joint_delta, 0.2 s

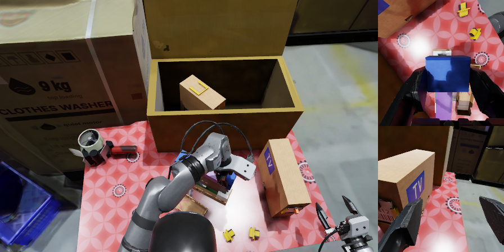R joints 14 -73 23 50 112 -45 72, 201 -441 163, 97 20 -11, 22 -96 16, 79. L joints -134 2 -121 49 -79 17 -75, 269 -121 197, -17 -29 -94, -87 49 1, 52. Camera 3 0 899, 55 1 -83, 0 -100 0

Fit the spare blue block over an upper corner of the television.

R577538486451502391466501 L497501502503499499499459
